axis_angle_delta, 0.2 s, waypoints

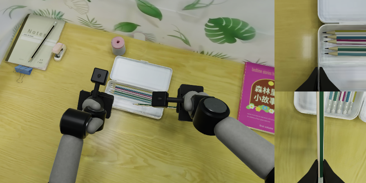R 459 -129 64, 12 10 -99, 99 10 13, 6. L 457 130 26, 58 -3 -82, -7 -100 -1, 2. Camera 209 -34 804, 35 7 -94, 20 -98 0

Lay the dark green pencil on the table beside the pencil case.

right position: -1.3 -2.6 -0.3; rotation: -0.13 0.52 0.85 4.0; gripper: 0.1
left gripper: 0.0
